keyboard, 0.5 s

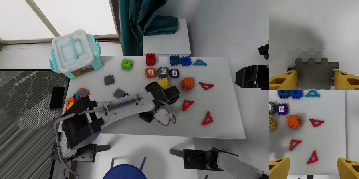R 360 420 198, 0 90 43, 100 2 -5, 59. L 45 678 140, -4 100 -2, -50 -4 -86, 43. Camera 719, -4 93 36, 100 4 0

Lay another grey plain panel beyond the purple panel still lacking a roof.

L> x14
